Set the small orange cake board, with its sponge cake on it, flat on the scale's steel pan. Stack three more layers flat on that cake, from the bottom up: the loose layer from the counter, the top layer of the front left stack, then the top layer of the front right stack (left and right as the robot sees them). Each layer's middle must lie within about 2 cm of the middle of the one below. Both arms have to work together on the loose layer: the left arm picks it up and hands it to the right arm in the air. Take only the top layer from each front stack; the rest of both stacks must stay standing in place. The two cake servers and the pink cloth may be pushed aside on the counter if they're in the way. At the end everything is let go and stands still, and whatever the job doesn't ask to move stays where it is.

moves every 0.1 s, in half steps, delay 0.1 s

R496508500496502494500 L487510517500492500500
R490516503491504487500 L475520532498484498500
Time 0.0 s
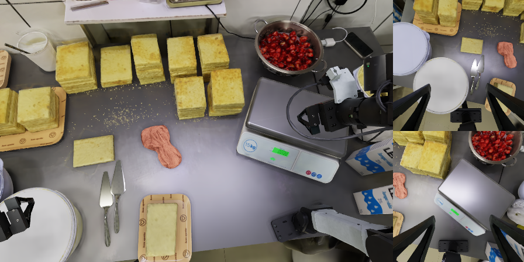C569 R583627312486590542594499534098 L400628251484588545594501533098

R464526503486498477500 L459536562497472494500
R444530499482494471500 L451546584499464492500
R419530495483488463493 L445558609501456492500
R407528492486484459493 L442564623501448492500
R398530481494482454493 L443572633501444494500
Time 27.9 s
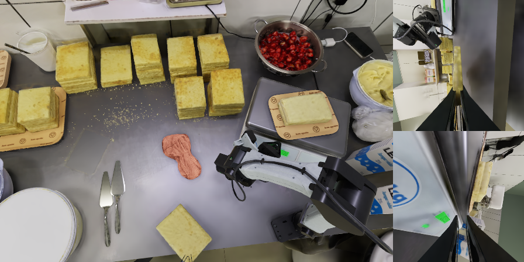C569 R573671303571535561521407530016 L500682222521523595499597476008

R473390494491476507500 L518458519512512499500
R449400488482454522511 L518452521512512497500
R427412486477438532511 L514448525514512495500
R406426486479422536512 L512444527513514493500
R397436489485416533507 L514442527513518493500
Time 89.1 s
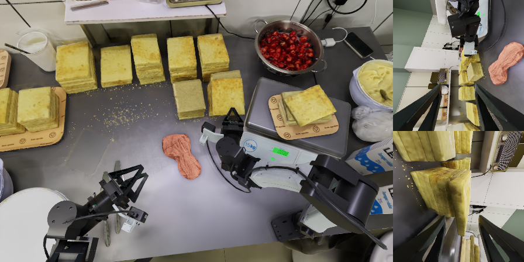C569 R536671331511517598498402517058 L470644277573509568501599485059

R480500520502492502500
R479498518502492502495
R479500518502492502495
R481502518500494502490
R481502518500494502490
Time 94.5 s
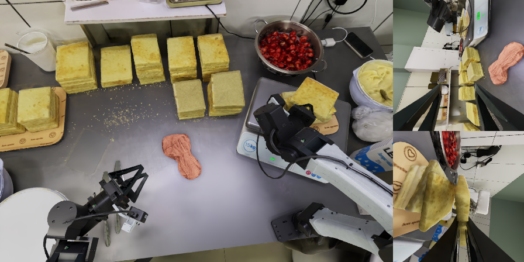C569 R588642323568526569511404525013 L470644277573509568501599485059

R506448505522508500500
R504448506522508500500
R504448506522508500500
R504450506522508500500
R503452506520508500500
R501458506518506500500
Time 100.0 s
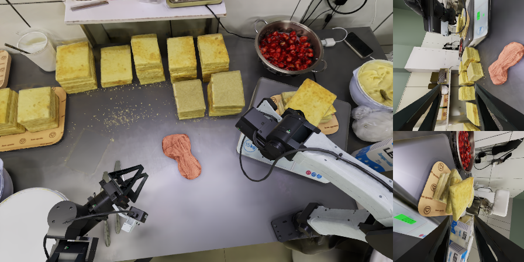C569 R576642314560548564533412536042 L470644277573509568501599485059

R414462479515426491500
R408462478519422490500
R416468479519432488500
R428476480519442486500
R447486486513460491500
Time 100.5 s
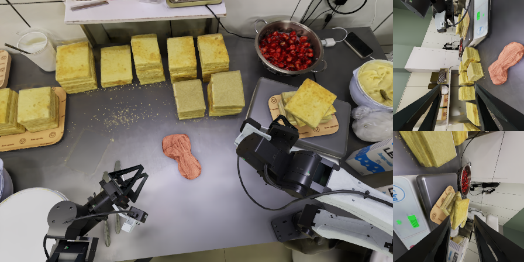C569 R561639308528543586513410541042 L470644277573509568501599485059

R461492491507474493500
R476490496506484497500
R486492497504490500500
R490496497504492502500
R494496497504494502500
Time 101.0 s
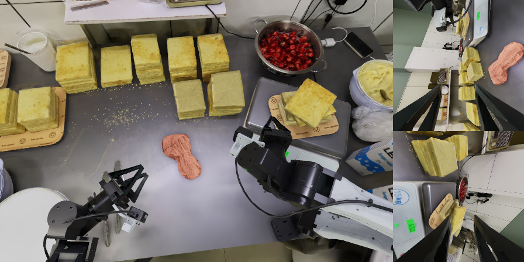C569 R556638307518540590504408540042 L470644277573509568501599485059

R494496497504494502500
R494496497504494502500
R496496496504496502500
R498494498
R498496500
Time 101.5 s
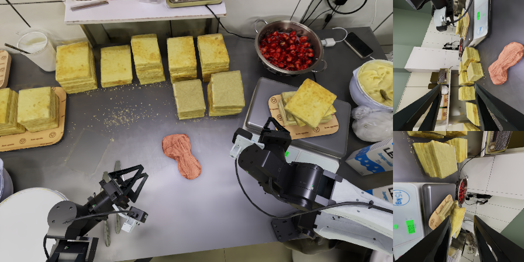C569 R555638307516539591503408539042 L470644277573509568501599485059

hold
hold
hold
hold
hold
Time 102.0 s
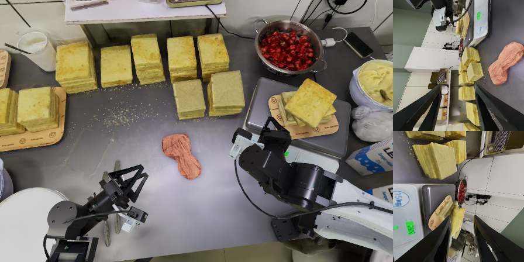C569 R555638307515538591503408538042 L470644277573509568501599485059

hold
hold
hold
hold
hold
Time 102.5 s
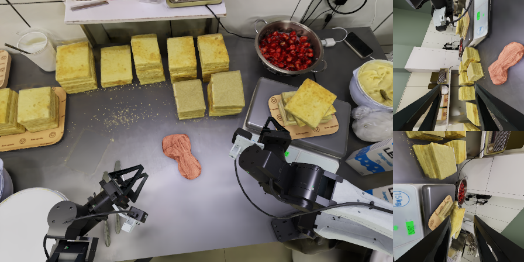C569 R555638307515538591503408538042 L470644277573509568501599485059

hold
hold
hold
hold
hold
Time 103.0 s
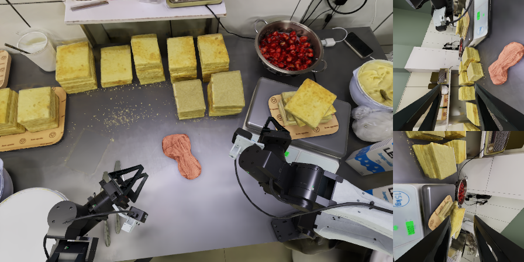C569 R555638307515538591503408538042 L470644277573509568501599485059

done
